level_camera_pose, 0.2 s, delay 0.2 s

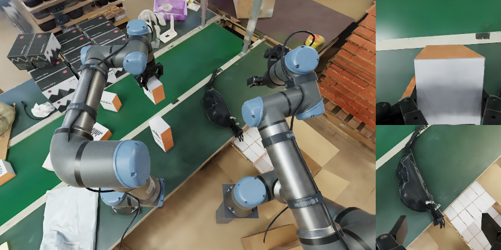R 292 664 566, -2 88 47, 100 1 1, 88. L -187 770 667, 0 100 1, 77 0 64, 63. Camera 1094, -2 87 50, 100 2 0
R573666392498588547600501501088 L453692417500600501577500564063

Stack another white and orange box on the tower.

L459687385500600501574500568023
